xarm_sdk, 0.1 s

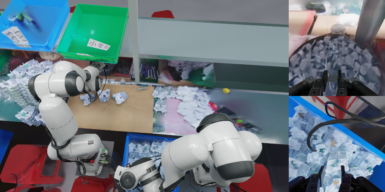R -120 91 67, 1 0 -100, 85 53 0, 35. L 677 435 104, 74 1 -67, 1 -100 0, 23. Camera -49 31 1155, 40 3 -91, 8 -100 0
right.set_servo_cartesian([-120.1, 90.8, 67.1, 179.8, 0.3, 122.0])
right.set_gripper_position(330)
left.set_servo_cartesian([676.6, 434.9, 104.5, -180.0, -47.7, 0.7])
left.set_gripper_position(219)

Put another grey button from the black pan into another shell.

right.set_servo_cartesian([-120.0, 90.7, 67.0, 179.9, 0.3, 122.1])
right.set_gripper_position(328)
left.set_servo_cartesian([663.3, 434.0, 119.5, -180.0, -47.2, 0.7])
left.set_gripper_position(0)
